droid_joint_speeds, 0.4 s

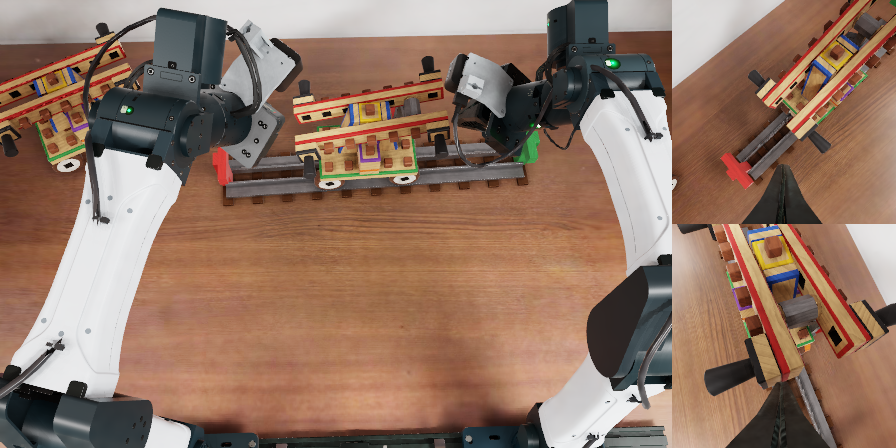R joints 0 108 99 -59 -35 -66, 432 -150 228, 31 58 -75, 93 -33 12, 0. L joints -15 95 99 -58 11 24, 402 113 298, 51 -34 -79, -64 -77 -8, 0. Camera 31 29 898, 35 0 -94, -3 -100 -1

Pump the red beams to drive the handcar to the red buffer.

[0.12, -0.02, 0.04, 0.02, 0.03, 0.13, 1.00, 0.00, 0.00, 0.00, 0.00, 0.00, 0.00, 1.00]
